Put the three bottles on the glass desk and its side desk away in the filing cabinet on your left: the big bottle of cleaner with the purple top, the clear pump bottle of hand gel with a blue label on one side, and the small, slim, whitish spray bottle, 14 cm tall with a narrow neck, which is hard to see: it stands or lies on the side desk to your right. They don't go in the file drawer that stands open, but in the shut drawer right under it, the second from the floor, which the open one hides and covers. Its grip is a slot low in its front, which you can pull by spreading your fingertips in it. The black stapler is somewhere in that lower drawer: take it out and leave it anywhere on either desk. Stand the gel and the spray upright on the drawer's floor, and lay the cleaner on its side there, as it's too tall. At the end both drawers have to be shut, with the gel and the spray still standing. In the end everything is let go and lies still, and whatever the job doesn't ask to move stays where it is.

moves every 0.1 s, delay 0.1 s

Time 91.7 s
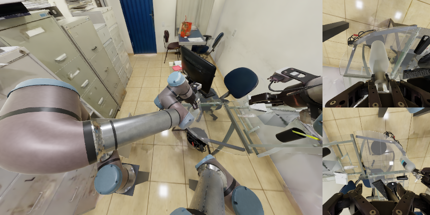C554 R609588317508588547401501515087 L556630347556582510483500599028

L458428465
L455431463
L454432463
L456436465
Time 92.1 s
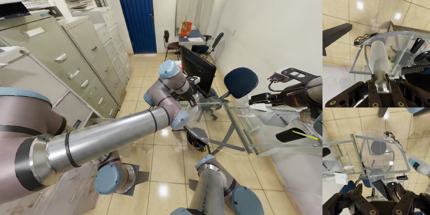C554 R609588317508588547401501515087 L547613339556582510483500599028

L459440467
L467452473
L475461479
L484473486
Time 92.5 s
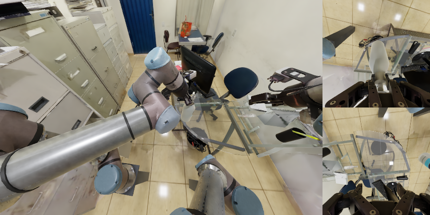C554 R609588317508588547401501515087 L537600332556582510483500599028

L491483492
L496489496
L498493498
L500495499
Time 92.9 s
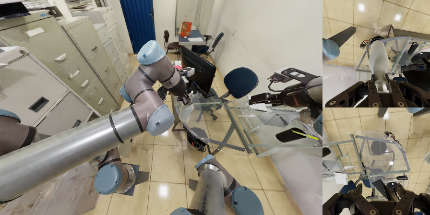C554 R609588317508588547401501515087 L534595329556582510483500599028

L501496500
L501496500
L501497500
hold
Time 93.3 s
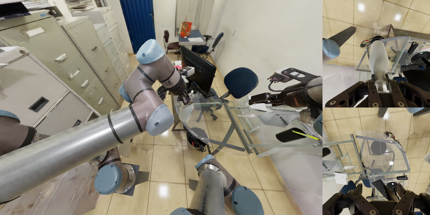C554 R609588317508588547401501515087 L534594329556582510483500599028

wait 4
L497503502
L491506509500500502490
L480512519501500503490
L466520532501500505490
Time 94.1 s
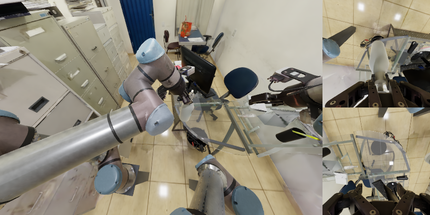C554 R609588317508588547401501515087 L533594329557582510483499599028

L450528544501500507490
L434536553501500509490
L417542560501500510490
L400547563500500511490
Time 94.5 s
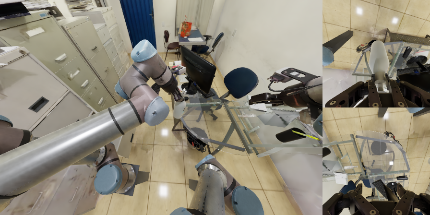C554 R609588317508588547401501515087 L523599339552584511483497599028

L418538549500500508490
L406541547499500508490
L394544544498500508490
L374549542497500508490
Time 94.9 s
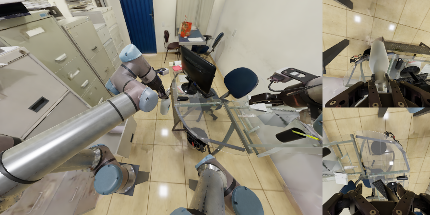C554 R609588317508588547401501515087 L501609352546588512484496599028

L397540532497500506490
L385543525496501505490
L376544517495501503490
L399536510496501502490
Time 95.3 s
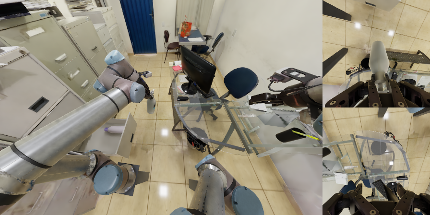C554 R609588317508588547401501515087 L474619361541591510484497599028

L386539503496500501490
L378541493496500499490
L402533491496500499490
L392536482496500497490
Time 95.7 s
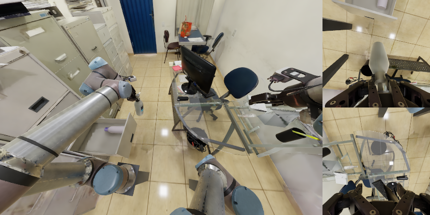C554 R609588317508588547401501515087 L447627363540592507484499599028

L388536473496499496490
L380538462497499494490
L405531467498499495490
L407530459499498493490
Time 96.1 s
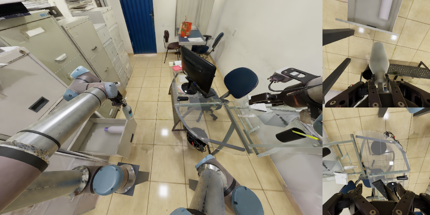C554 R609588317508588547401501515087 L420636357542591504484502599028

L412529453500498492490
L412529446501497491490
L415528441502497490490
L423526441503496490490
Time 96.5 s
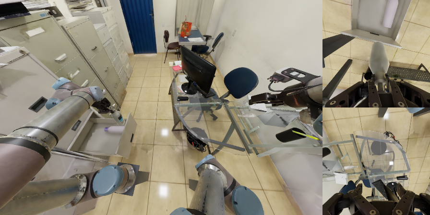C554 R609588317508588547401501515087 L398642347547588505483503598028

L434522443504496491490
L447519449504496492490
L459515458504497493490
L472511469503498495490
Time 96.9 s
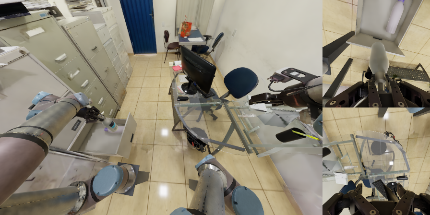C554 R609588317508588547401501515087 L381647334553584510480501598028

L483508479502499497490
L491505487
L496504493
L499503496
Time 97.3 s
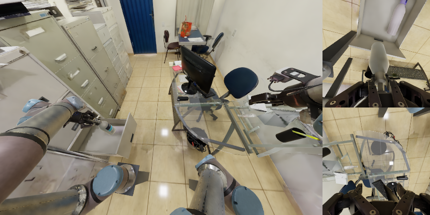C554 R609588317508588547401501515087 L376649328555582512479500598028

L500503497
L501502498
L501502498
hold
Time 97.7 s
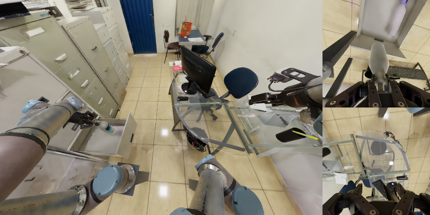C554 R609588317508588547401501515087 L376649328556582512479500598028

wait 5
L498505502
L493521505
L487545507
L480573508
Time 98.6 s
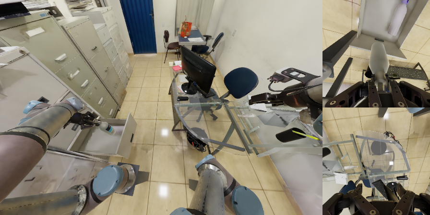C554 R609588317508588547401501515087 L375651328556582512479500598028

L476600506
L476622501
L482600498
L486609490
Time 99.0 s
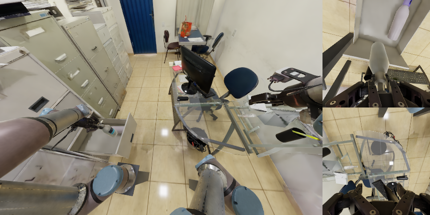C554 R609588317508588547401501515087 L370673329556582512479500598028

L491614482
L496623473
L499598476
L504594470
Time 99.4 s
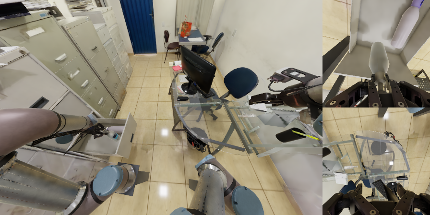C554 R609588317508588547401501515087 L367700326556582512479500598028

L507585468
L509576468
L509560473
L507540480
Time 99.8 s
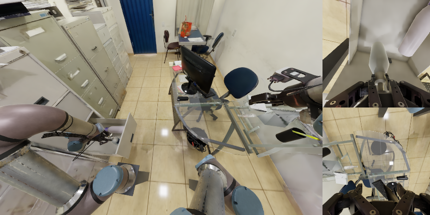C554 R609588317508588547401501515087 L369721319556582512479500598028

L504524488
L502512493
L501506497
L500503498
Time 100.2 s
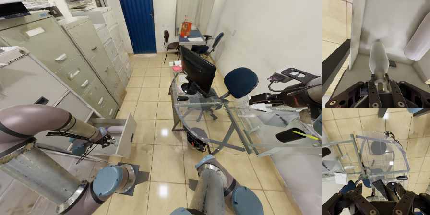C554 R609588317508588547401501515087 L370728315556582512479500598028

hold
hold
hold
hold
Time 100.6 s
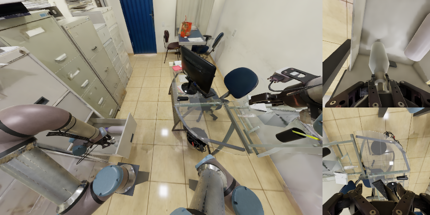C554 R609588317508588547401501515087 L370729315556582512479500598028

hold
L500501501
hold
L500503501
L500502501
L500503501
L500503501
L499503501
L499504501
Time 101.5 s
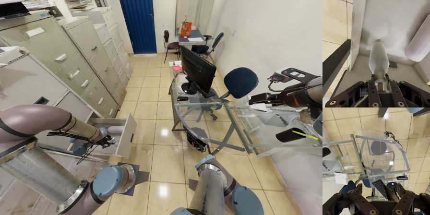C554 R609588317508588547401501515087 L370730315556582512479500598028

L499504501
L499503501
L499503501
L499503501
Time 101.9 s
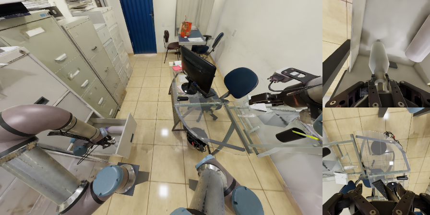C554 R609588317508588547401501515087 L370731315556582512479500598028

L500503502
L500503502
L500503502
L500503501
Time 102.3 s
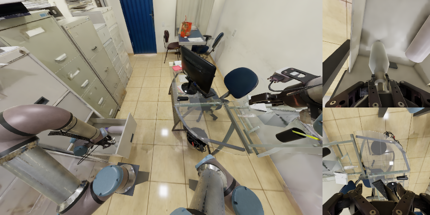C554 R609588317508588547401501515087 L370731315556582512479500598028

L500503501
L500503501
L499503502
L499503502
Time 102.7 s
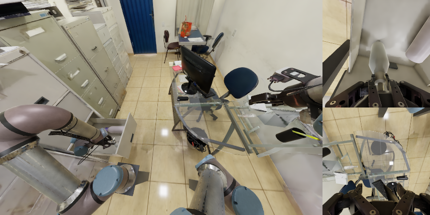C554 R609588317508588547401501515087 L370732315556582512479500598028

L499503502
L500503501
L500502501
L500502501
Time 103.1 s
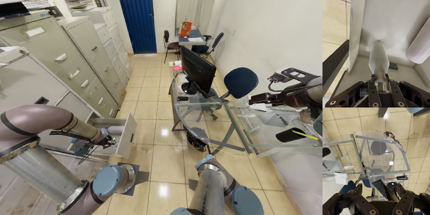C554 R609588317508588547401501515087 L370733315556582512479500598028

L500503501
L500503501
L500503501
L499503502
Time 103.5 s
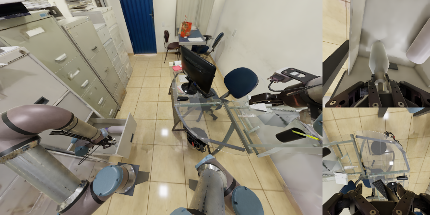C554 R609588317508588547401501515087 L370734315556582512479500598028

L499503502
L500503501
L500500500
L500500500
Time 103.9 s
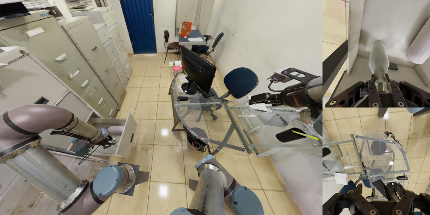C554 R609588317508588547401501515087 L370734315556582512479500598028

L500499500
L500498500
L501497500
L501496500
L501496500
L501496500
L500497500
L500498501
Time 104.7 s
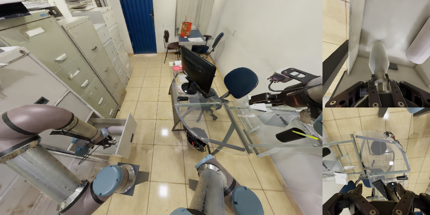C554 R609588317508588547401501515087 L370734315556582512479500598028

hold
hold
L500499501500500500540
L500499501500500500540
L500499501500500500540
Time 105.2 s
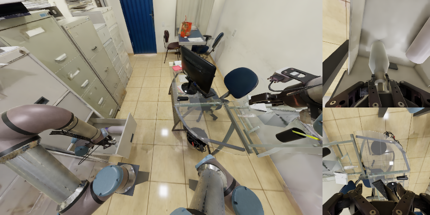C554 R609588317508588547401501515087 L370733315556582512479500598028

L500500500500500500540
L500500500500500500540
L500500500500500500535
L500500500500500500520
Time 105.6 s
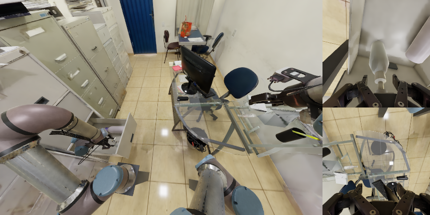C554 R609588317508588547401501515087 L370733315556582512479500598067

L500500500500500500519
L500500500500500500512
hold
hold
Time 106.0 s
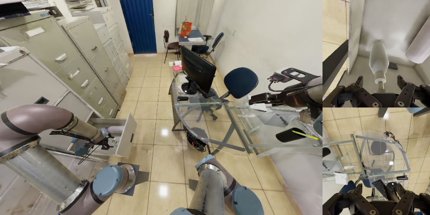C554 R609588317508588547401501515087 L370733315556582512479500598087

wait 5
L496495499
L492489498
L483476496
L475465494
L466450493
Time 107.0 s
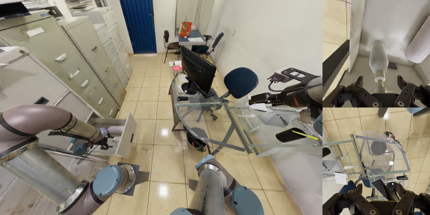C554 R609588317508588547401501515087 L369730315556582512479500598087

L459438491
L460425491
L464415491
L475432493
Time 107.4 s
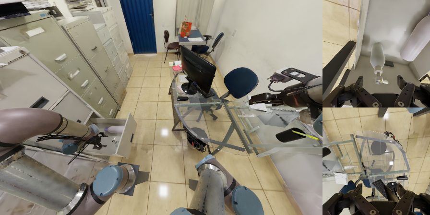C554 R609588317508588547401501515087 L360717313556582512479500598087

L484431495
L491431497
L495440498
L498448498
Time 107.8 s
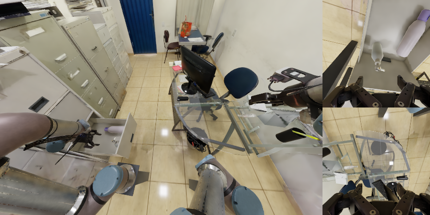C554 R609588317508588547401501515087 L355699312556582512479500598087

L499465499
L499478499
L499488499
L499494499
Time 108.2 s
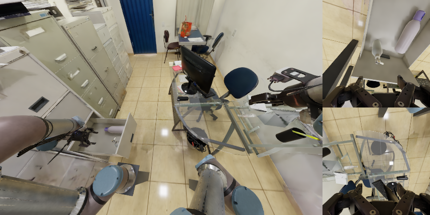C554 R609588317508588547401501515087 L355690312556582512479500598087

L499497499
hold
hold
hold
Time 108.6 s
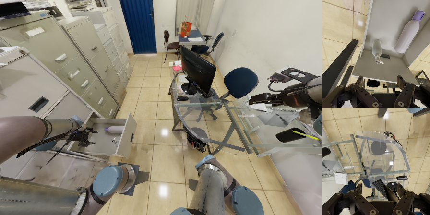C554 R609588317508588547401501515087 L355688312556582512479500598087

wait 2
R502501501500499499500
R509503504498497497500
R521507508497494494500
R534513514494489490500
R548519520492485486500
R562526527489480482500
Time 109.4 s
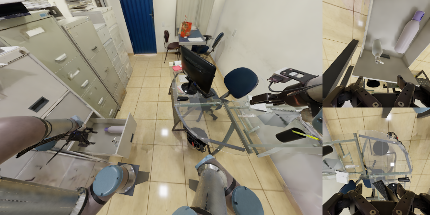C554 R613589319510588546401505511087 L355688312556582512479500598087

R573534533486476479500
R582542538483472476500
R589551543481468474500
R593560547479465472500
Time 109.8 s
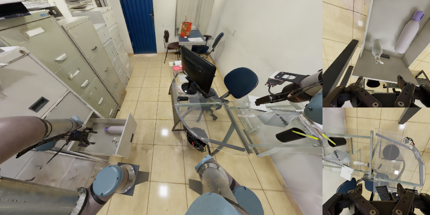C554 R629597326517591538403522491087 L355688312556582512479500598087

R594568550476463472500
R593577552474461471500
R570561540479470478500
R567567539478470478500
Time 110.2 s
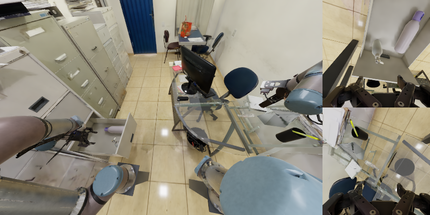C554 R652612338528592528418538458087 L355688312556582512479500598087

R563572539476469479500
R564582540473467477500
R562591541470465477500
R557596538468464477500
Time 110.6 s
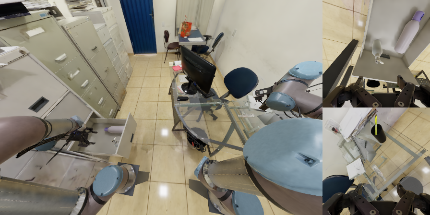C554 R668630347539590519440541431087 L355688312556582512479500598087

R550597534468465478500
R541595529468467480500
R533590524470470482500
R525583518472474484500
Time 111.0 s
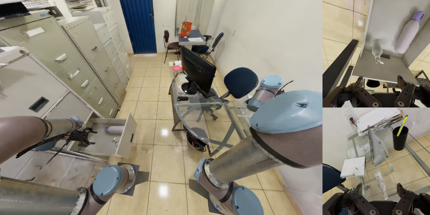C554 R680652356552585509470528409087 L355688312556582512479500598087

R518574513474477486500
R513564509478481488500
R509551506482485491500
R505537504487490494500
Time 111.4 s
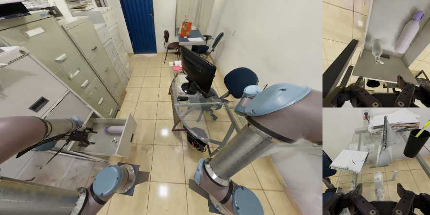C554 R685671360561579502492509401087 L355688312556582512479500598087

R503523503491493496500
R502513502495496498500
R501507501497498499500
R500503501
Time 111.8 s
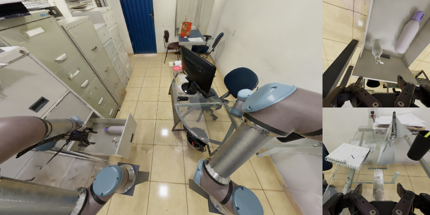C554 R686678360564577500499501400087 L355688312556582512479500598087

hold
hold
hold
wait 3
R503504500500501500482
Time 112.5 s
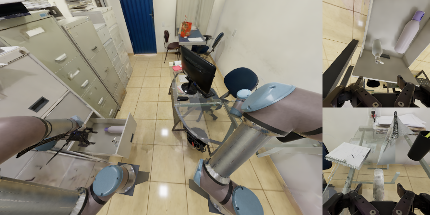C554 R686678361564577499500500400087 L355688312556582512479500598087

R505507500501501500482
R508511500501501500482
R510513499
R512515499500501500491
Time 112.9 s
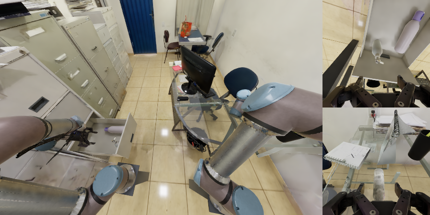C554 R687680361564577499499500400073 L355688312556582512479500598087

R513516499
R514516499
R515516500
R515516500
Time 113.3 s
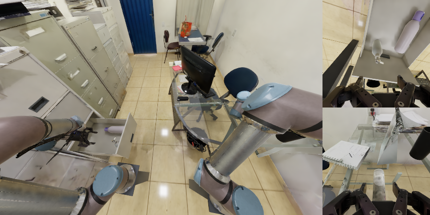C554 R690684360564577499499499400069 L355688312556582512479500598087

R515516500
R514515499
R512514499
R510511499
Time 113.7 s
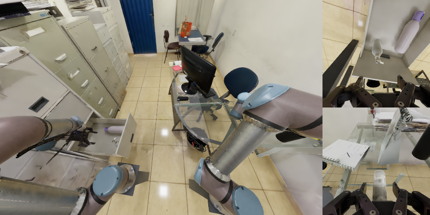C554 R693687361564577499499499400069 L355688312556582512479500598087

R508509500
R507507500
R506505500
R504503500501500500460
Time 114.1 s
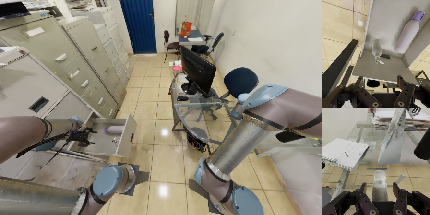C554 R695690360564577499499499400069 L355688312556582512479500598087

R503502499501500500460
R502501499501500500460
hold
R501501499500500500460
